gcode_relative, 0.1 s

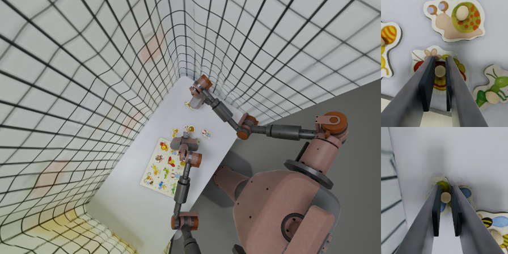R 514 -320 20, -12 -22 -97, -1 97 -22, 11. L 472 -66 19, 17 -31 -94, -87 -49 0, 11. Camera 398 -6 1213, 7 -11 -99, -83 -57 0

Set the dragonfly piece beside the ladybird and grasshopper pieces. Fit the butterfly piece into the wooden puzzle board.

T1 G91 G1 X-0.5 Y0.5 Z2.9 A0.0 B0.1 C0.2 S0.0
T2 G91 G1 X-0.2 Y0.8 Z3.6 A0.0 B0.0 C0.0 S2.3
